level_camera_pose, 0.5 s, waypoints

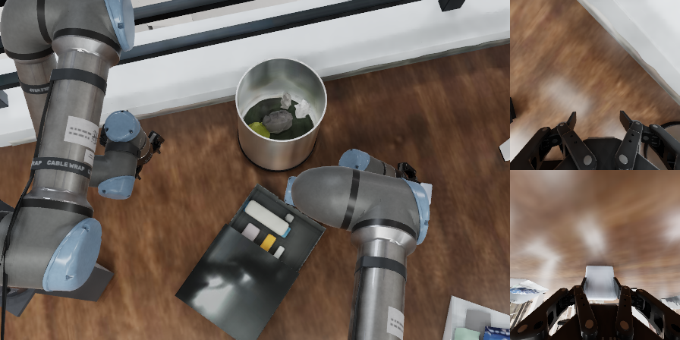R 477 1557 367, 73 67 -11, 15 0 99, 58. L -301 1470 433, 1 100 0, 57 0 82, 88. Camera 1597, 0 96 27, 100 0 0
R619889342573567489515500599058 L425867358501600500557500582088

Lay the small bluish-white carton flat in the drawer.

R619885342573567489515500599016 L425867358500600500557500582087
